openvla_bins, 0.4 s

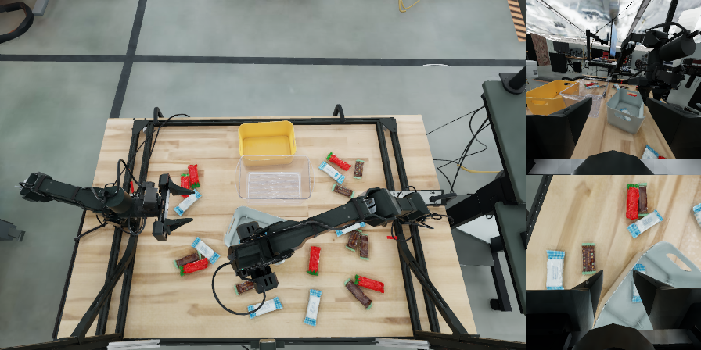R -40 250 917, -36 41 84, -33 -90 29, 44. L -208 88 893, 100 -3 5, 5 87 -49, 80. Camera 1033, -1 -40 -91

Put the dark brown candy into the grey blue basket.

128 175 134 127 127 130 145 128 128 128 128 128 128 255
